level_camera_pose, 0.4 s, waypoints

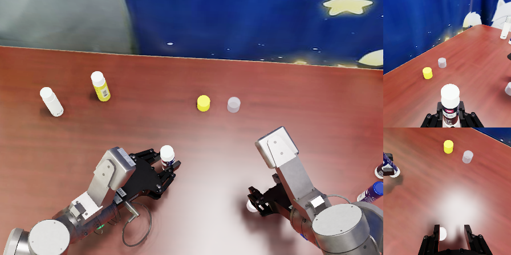R 131 887 232, -28 82 50, 87 0 49, 41. L -41 894 282, 71 34 62, 65 0 -76, 24. Camera 966, 0 93 36, 100 0 0
R533722308472582550587500549041 L490724321571534562565500424024

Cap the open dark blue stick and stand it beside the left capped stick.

R531730301473582550588499548054 L490724321571534561565500424000
